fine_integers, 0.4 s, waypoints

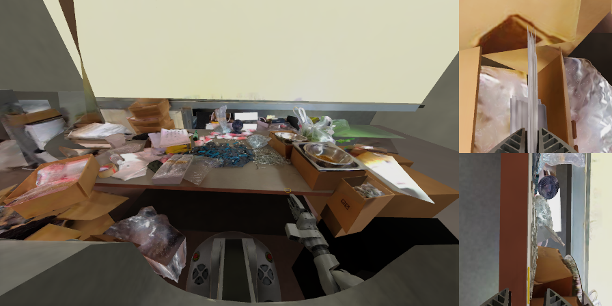R 241 -312 2, 100 2 1, -1 0 100, 27. L -13 592 -24, 38 41 -83, 92 -24 31, 8. Base. Camera -236 23 564, 86 0 -51, 0 -100 0
24109,-31186,169,11936,12227,12292,2703,-1346,59226,-2437,-22476,-18871,-8971,752,0,0,0

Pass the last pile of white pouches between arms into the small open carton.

27185,-31270,414,11891,12226,12280,2834,291,58130,-8732,-22515,-18947,-8689,178,-9,8,-6
